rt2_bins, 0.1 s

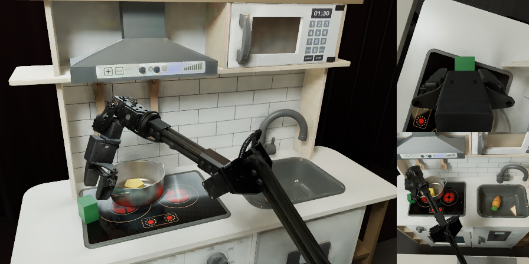R 381 265 67, -10 37 -92, 97 25 -1, 47. Camera -182 318 407, 84 -39 -39, -41 -91 2

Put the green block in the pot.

0 128 128 128 128 128 128 14
